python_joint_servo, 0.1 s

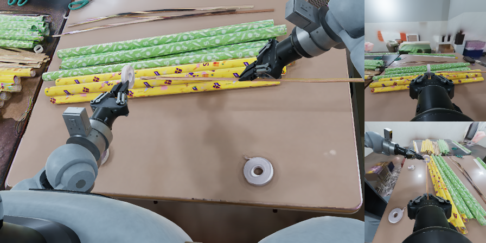R joints -25 46 -14 84 16 -20 -73, 493 -106 156, 3 74 -67, 100 -4 -1, 6. L joints 85 -54 -7 -126 -37 21 -40, 483 186 163, 94 -3 -35, -4 -100 -2, 11. Camera -4 -202 845, 46 27 -84, 13 -96 -24
right.servo_j([-0.429, 0.806, -0.245, 1.461, 0.278, -0.345, -1.280])
right.gripper.move(0.006)
left.servo_j([1.476, -0.943, -0.128, -2.200, -0.638, 0.370, -0.704])
left.gripper.move(0.011)

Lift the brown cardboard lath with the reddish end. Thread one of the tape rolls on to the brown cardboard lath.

right.servo_j([-0.415, 0.800, -0.266, 1.464, 0.301, -0.338, -1.268])
right.gripper.move(0.000)
left.servo_j([1.474, -0.944, -0.125, -2.199, -0.638, 0.370, -0.702])
left.gripper.move(0.000)
